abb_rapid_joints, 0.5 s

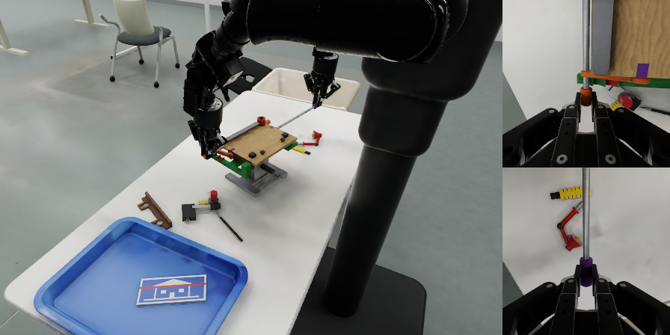R joints 80 -37 -35 97 -110 35 5, 292 -251 138, 7 -2 -100, 97 -21 7, 16. L joints -87 2 46 -51 -58 11 34, 445 177 121, 15 -6 -99, -97 21 -16, 16. Camera -76 807 677, 41 -69 -60, -86 -52 1
T_ROB_R: MoveAbsJ [80.0,-36.9,-34.7,97.4,-109.9,34.7,4.5], vmax, fine, tool0;
T_ROB_R: g_MoveTo 16.3;
T_ROB_L: MoveAbsJ [-87.2,2.4,45.9,-51.4,-58.4,11.0,33.9], vmax, fine, tool0;
T_ROB_L: g_MoveTo 15.6;

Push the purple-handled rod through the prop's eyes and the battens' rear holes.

T_ROB_R: MoveAbsJ [80.1,-36.4,-34.5,96.8,-110.1,34.4,5.4], vmax, fine, tool0;
T_ROB_R: g_MoveTo 0.0;
T_ROB_L: MoveAbsJ [-87.3,2.4,45.9,-51.4,-58.4,11.0,33.8], vmax, fine, tool0;
T_ROB_L: g_MoveTo 0.0;
